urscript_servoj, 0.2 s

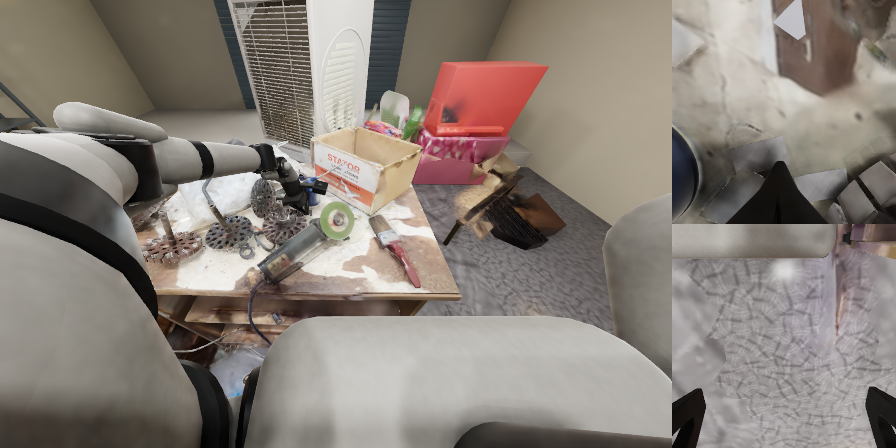R joints -34 73 -108 -115 -4 37 -3, 121 -261 -209, -1 0 -100, 100 0 -1, 89. L joints -73 37 -79 -69 18 6 -63, 550 164 15, -5 -27 -96, -99 15 0, 0. Torso joints 552. Base. Camera 64 59 459, 70 0 -72, 0 -100 0
servoj([-0.5963, 1.2724, -1.8791, -2.0006, -0.0684, 0.6487, -0.0530]) # right
rq_move(2) # right
servoj([-1.2719, 0.6506, -1.3833, -1.2119, 0.3070, 0.1084, -1.1008]) # left
rq_move(255) # left
set_torso([0.552])
set_base([0.000, 0.000, 0.0000])

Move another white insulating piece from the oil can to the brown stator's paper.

servoj([-1.2746, 0.6388, -1.3951, -1.2433, 0.3156, 0.1405, -1.0830]) # left
set_base([0.000, 0.000, 0.0003])
